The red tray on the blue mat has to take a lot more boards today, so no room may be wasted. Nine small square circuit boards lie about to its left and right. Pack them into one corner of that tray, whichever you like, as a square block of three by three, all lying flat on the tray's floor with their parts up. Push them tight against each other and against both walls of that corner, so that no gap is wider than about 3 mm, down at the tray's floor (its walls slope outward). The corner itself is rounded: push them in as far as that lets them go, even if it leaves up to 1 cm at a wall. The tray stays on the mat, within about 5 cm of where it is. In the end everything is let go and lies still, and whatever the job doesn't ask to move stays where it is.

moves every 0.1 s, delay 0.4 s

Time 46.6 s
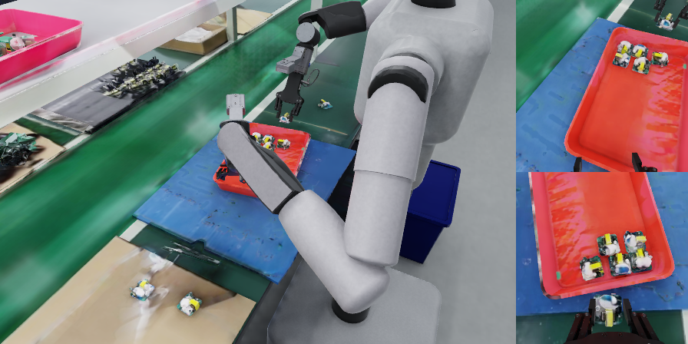C540 R519662507474585455413500549036e613587545 L486662434495581558600500508069e539620332

R494498498 L493503474500494499500
L493502469500493499500
L491502462500492500500
L495503475500494499500
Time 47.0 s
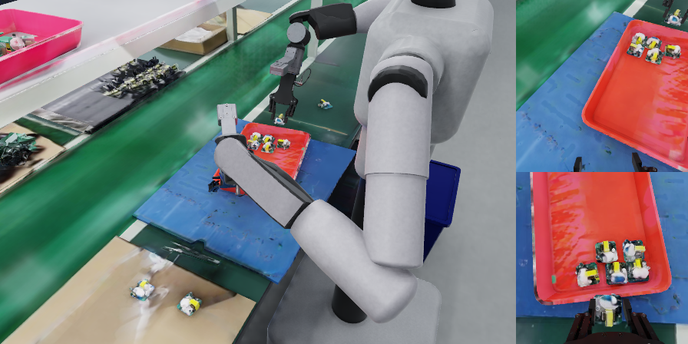C540 R515662505479587455409500543036e608589545 L482661423490580559599501516069e546618327

L496503474500494499500
L496502468500493499500e520491493
L495503461499491499500
Re497494502 L497503473499494499500
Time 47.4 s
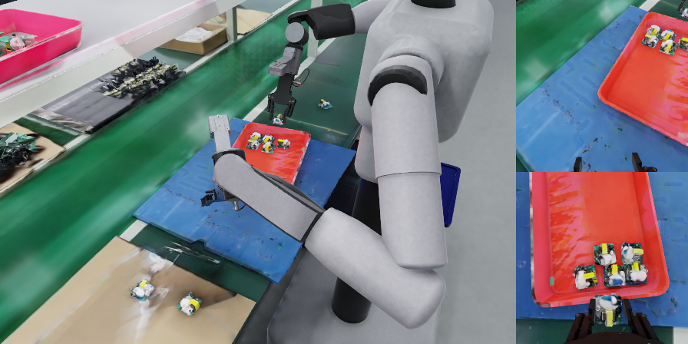C540 R514662505479587455409500542036e607590545 L478662412485580558597501525069e554615324

Re497493502 L498503473499493499500
L498503467499492499500
L498503461498491499500
L500503474499494499500
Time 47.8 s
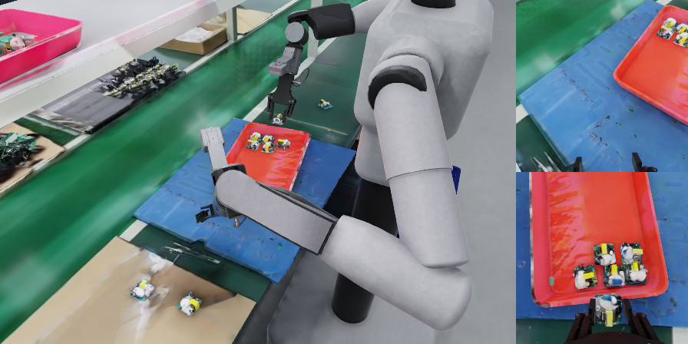C540 R514662505478586455410500543036e607589545 L476662400480580556594500534069e561612323

L500502474499494499500
L500502467498492498500
L499503460498490498500
L500503474499493499500
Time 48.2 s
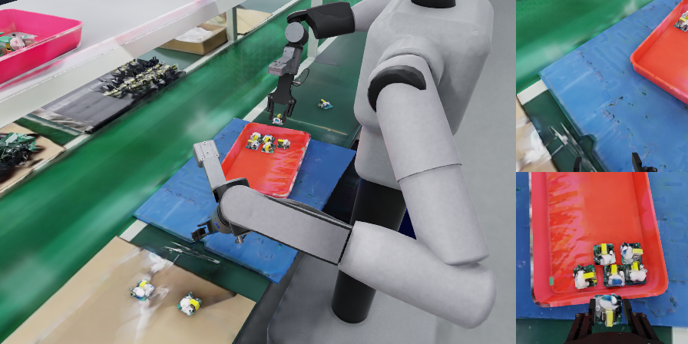C540 R514662505478587455409500542036e606588546 L475662388475581552590501543069e567611322

L500503473499494499500e509491497
L499502467498492498500e509490496
L499503459497491498500
L500502474499494499500
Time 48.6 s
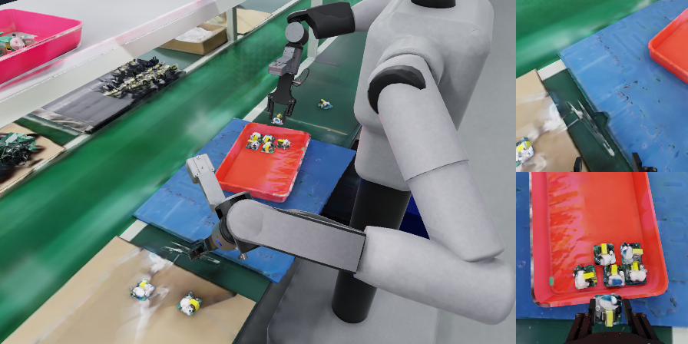C540 R514662505478587455409500542036e606588546 L474663378471583548586500551069e572609322

L500502473499494499500
Re498495502 L500502469499493498500
Re497494502 L500502466498492498500
L500502472499493499500
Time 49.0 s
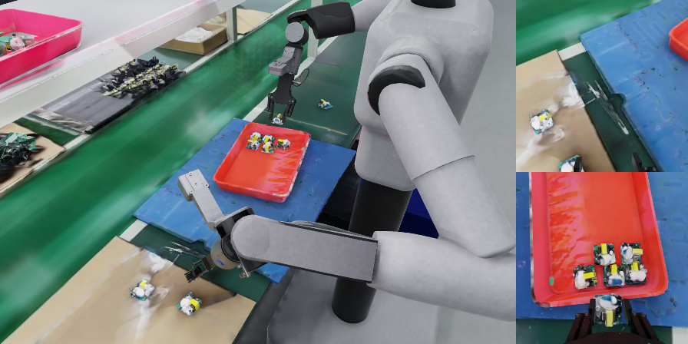C540 R514662505478587455409500543036e606588546 L473663366468584543581500559069e575606322

L501502478499494499500
L501502482499495499500e502492496
L501501485500497499500e501491495
L501502486499498499500
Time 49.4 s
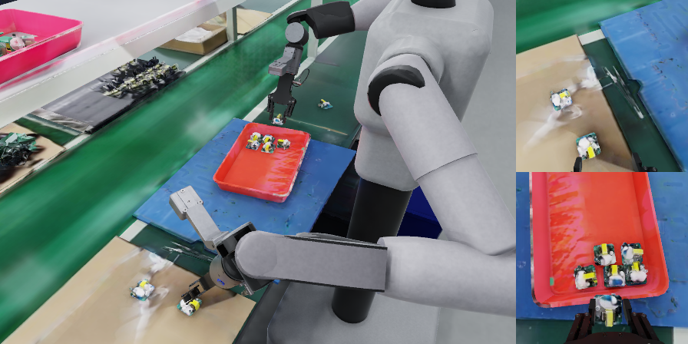C540 R514662505478587455409500543036e606587546 L473663354465585538574500567069e577605322

L501501489499498499500
L500501491
L500501491500498499500
L501501492
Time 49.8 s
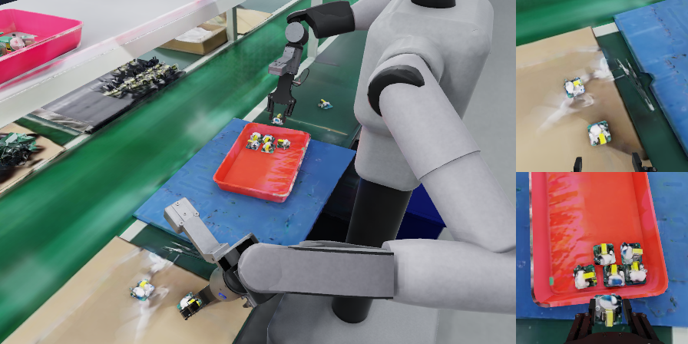C540 R514662505478587455409500543036e606586546 L473664348464586536571500571069e578603321

L501500492500498499500
L501501494
L501501497
hold
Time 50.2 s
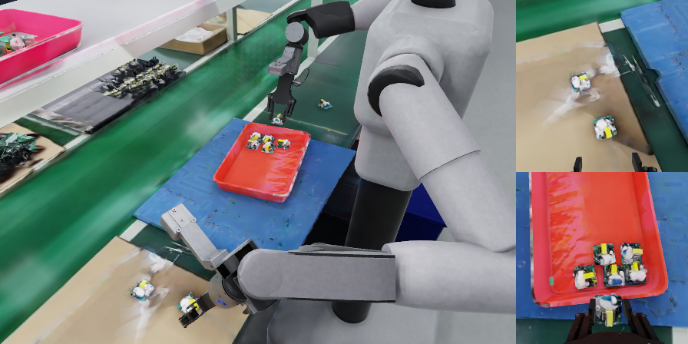C540 R514662505478587455409500543036e606586546 L472664345464586535569500572069e578603321

hold
hold
R502501487 L496506506500496500491
R503502475 L491511514500493500491
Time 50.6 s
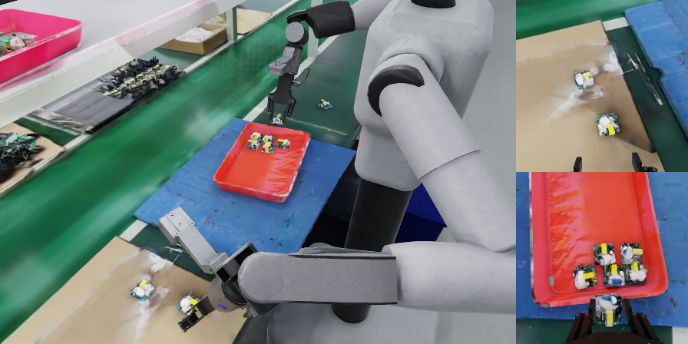C540 R514662505478587455409500543036e606586546 L472664344464586535569500573069e578603321

R507502463 L488513521500492500494
R507502460 L487513522500492501500
R506502465 L489510519501494501500
R506502466 L490513516501496500500
R506502464 L489516513
R506501472 L493512509501498500500
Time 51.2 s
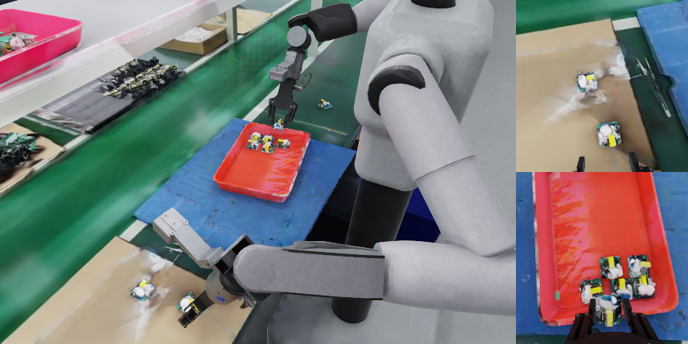C540 R515663494478587456410499544036e605588546 L468669349460587529560500580062e576609324

R505504479 L494509505
R504508482 L494511503
R505517486 L496508503500500500491
R504523495 L499504501500500500491
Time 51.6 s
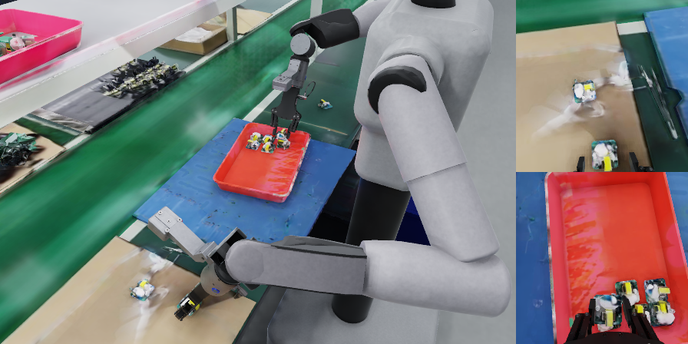C540 R517663483478587455410499543036e604590545 L465674354459587528557500582062e573614327

R503523501 L499501500499500501486
R503519501e501512496 L499501499499500500491
R496511503e498510496 L500500500500500500475
R491504505 L500500500500500500480
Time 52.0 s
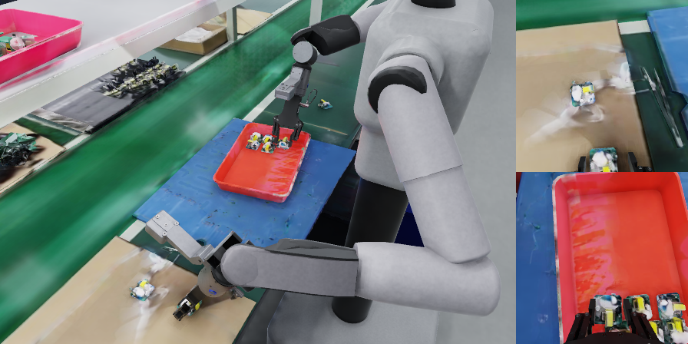C540 R518669478478587455410499543036e602593544 L464677356459587529556499583054e571616328

R488500506 L500500500500500500487
R489499506 L500500500500500500490
R496500504500492500490 L501492504501501501490
R501501503500486500490 L502484508502503502490
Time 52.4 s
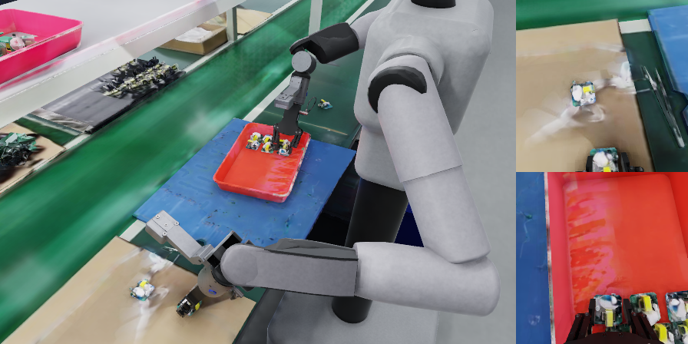C540 R518674480479587455410500543036e602596543 L463677355459587528556500583038e571616328

R501501502500491500507 L503475514502504503490
L504470517502505504490
L503476515502505503490
R500501499500499500514 L505484519501507502490e501492494
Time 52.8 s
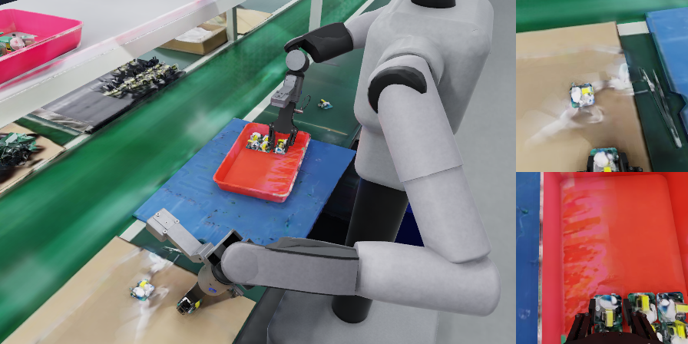C540 R516674482482586453407500536036e599596543 L464675356459586529557499582036e572616328

R500500499500499500505 L507488528501509502490
L508489530501509502490
R500493501 L509494532501510501490
R501487502 L509498535501511501490
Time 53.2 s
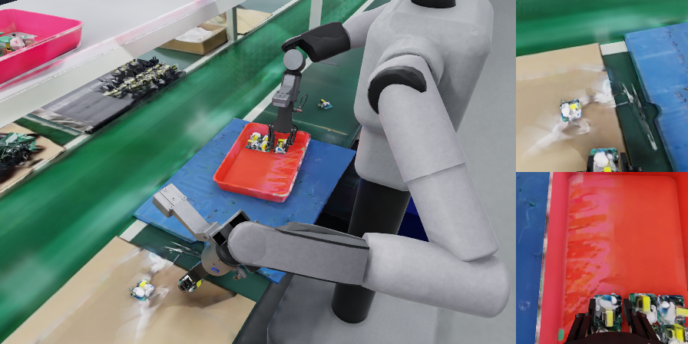C540 R516674482484586452405500531040e598596543 L465665364458583535563499577036e573614326

R501482504 L510500538501512501490
R500487503 L505500524501508501490
R500487505500501500528 L505499524501508501490
R503483507500502500528 L507499530501510501490
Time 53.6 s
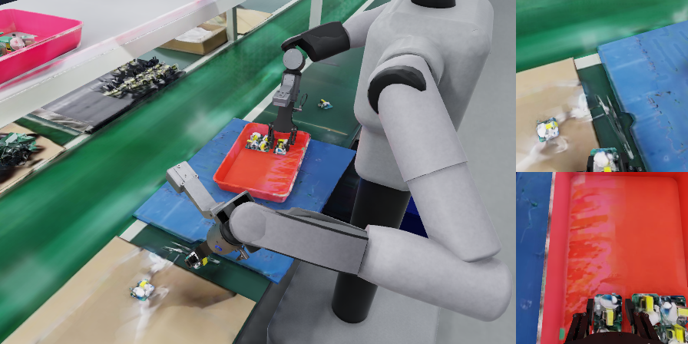C540 R516673482485586452405500531042e598595543 L468662375461582541572500569036e572612325

R502479509500503501519 L509499538501512502490
R502486506 L505499524501507501490
R505493511500504501500 L505499524501507501490
R509497517499507500500 L507499531501510501490
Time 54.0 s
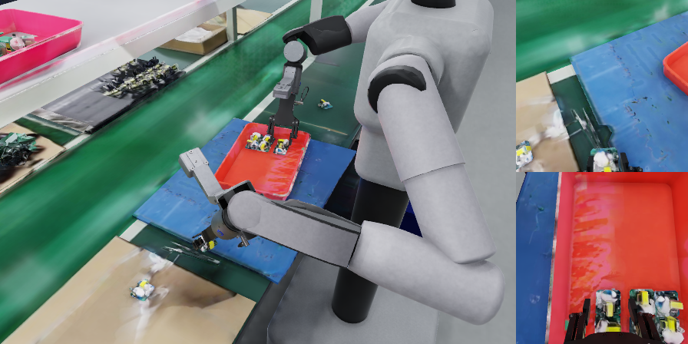C540 R517668484485586452405501531058e600593544 L471662386466581547580499560036e569612324

R511498523499509500500 L509499538501512501490
R508498515499506500500 L505498524500508501490
R510499518499507501500 L506498523500508501490
R513499523498510501500 L509499530500510500490
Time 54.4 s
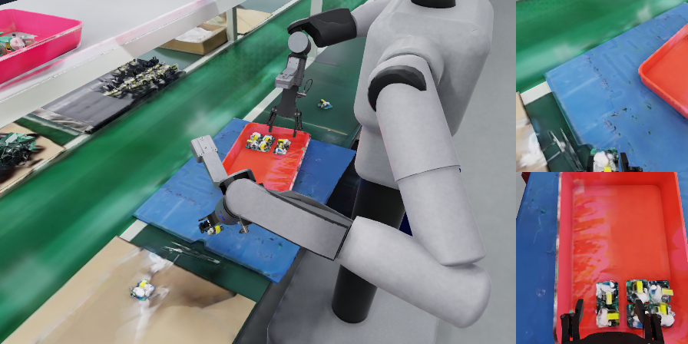C540 R519663489481586453407500538069e605589545 L475662399472580553588499547036e564613323

R517501531498512501500e534487497 L512499537500512500490
R511501520499508500500e522493497 L506499524500508501490
R513502519499508500500 L507499523499508501490
R513500522498510501500 L510500529498510500490
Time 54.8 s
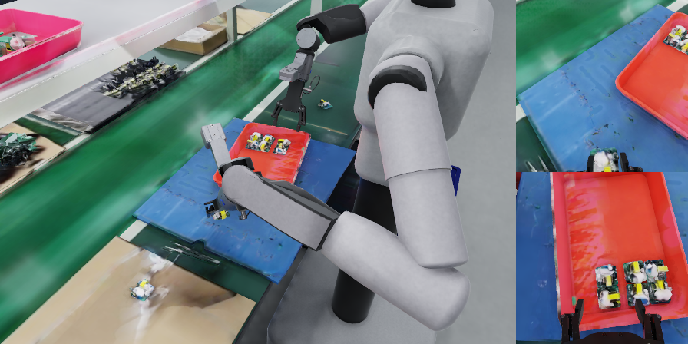C540 R522662496474584453412500548069e614586545 L479662410479580556593499536036e557614323

R517501532499512501500 L513498536499512500490
R512501520500508500500 L507498523500507501490
R513502520500508500500 L507499523499507501490e476500506
R514500523498510501500 L511500529497510500490e468501510
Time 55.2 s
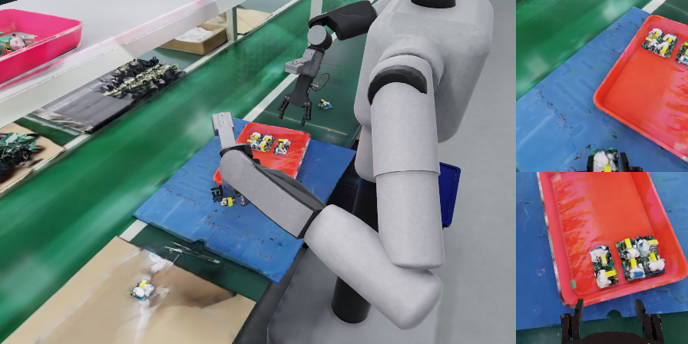C540 R527662505467583455419500559069e624581545 L483662421487581557597499523036e548615324

R519502531499512500500 L514498535497513500490
R513503521500508500500 L507497523499508501490
R514502518500508500500 L507498523499508501490
R517501521499511500500 L511500529498510501490
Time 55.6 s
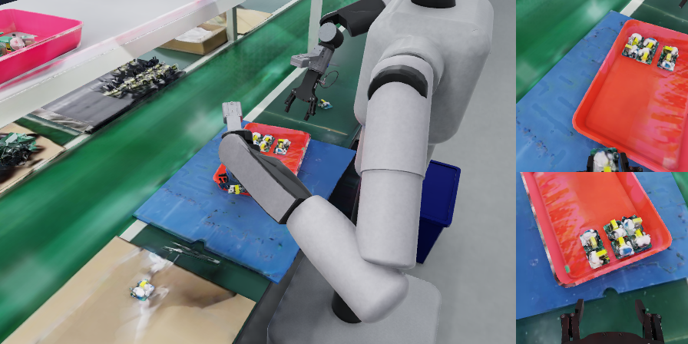C540 R531661514459581458428500569069e631574543 L488663432495582557599499511036e538616327

R522503527500512499500 L514498536499512501490
R515503517500508499500 L508497524500507500490
R516502517500508499500 L508498524499507500490
R519501519500510500500 L511499530498510501490
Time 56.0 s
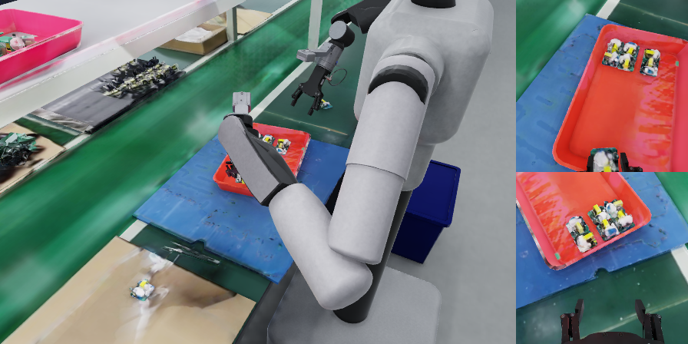C540 R537662523453580463438500579069e636567541 L492663442502584554600499497036e527617334

R524503524501512499500 L515498537498512501490
R517502514500508499500 L508497524499508501490
R519502515500509498500 L508497522499507501490
R524502519500512498500 L509499526498509501490
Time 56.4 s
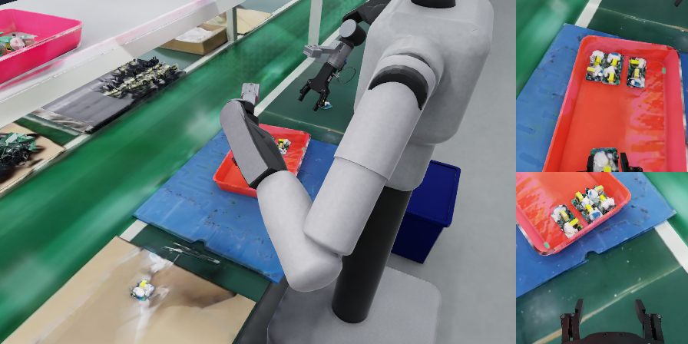C540 R543662531448580470449500586069e640561538 L497663453509585552599499485036e518619342

R526503520501512497500e504479492 L511498527499509501490
R528503518501512497500e503479492 L504498515500504501490
R531503518501513496500 L501499505
R529503516501511496500
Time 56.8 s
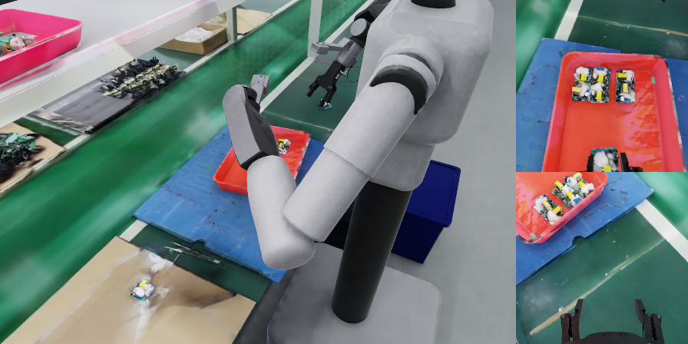C540 R551662539445581478463500593069e644555535 L502663462515586548596499473036e511620351

R527502516500511497500
R526502516500512497500 Le495496500
R525503515501511497500 Le495495499
R517501509500507498500 L498500500
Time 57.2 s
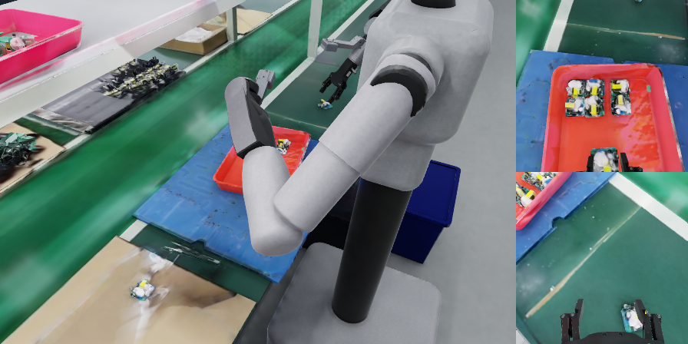C540 R560663546446583488478500598069e645548532 L503662466516587547595499470036e508620356

R514501506500505498500
R512501507500505498500
R512501507500505498500
R510501506500504499500
